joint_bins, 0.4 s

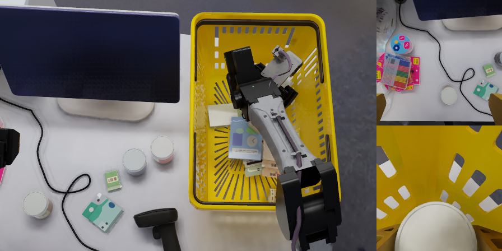R joints 22 141 117 -41 42 50, 556 -199 67, 54 -50 -68, -63 -78 7, 54. L joints 12 76 97 -83 6 11, 275 350 316, 46 1 -89, 0 -100 -1, 94. Camera 64 -38 1088, 33 4 -94, 12 -99 0

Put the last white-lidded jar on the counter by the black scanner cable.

128 129 131 124 127 128 34 128 128 128 128 128 128 255
